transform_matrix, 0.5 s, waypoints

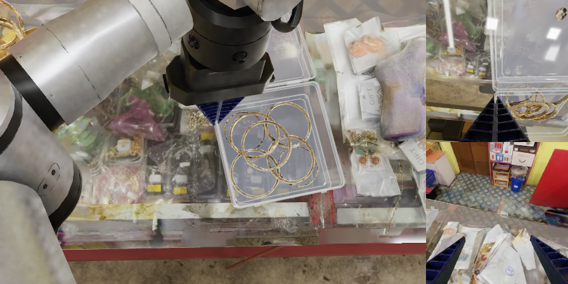R 442 -320 247, 79 21 -58, 26 -97 1, 103. L 368 118 42, -17 -3 -99, 19 -98 0, 2. Camera 142 204 704, 28 -12 -95, -3 -99 12
right matrix: 0.558 0.260 0.788 0.442 0.155 -0.966 0.209 -0.320 0.816 0.006 -0.579 0.247; gripper: 0.103
left matrix: 0.966 0.195 -0.168 0.368 0.193 -0.981 -0.028 0.118 -0.170 -0.005 -0.985 0.042; gripper: 0.002

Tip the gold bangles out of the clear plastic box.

left matrix: 0.980 0.190 -0.055 0.369 0.190 -0.982 -0.014 0.117 -0.056 0.003 -0.998 0.069; gripper: 0.000
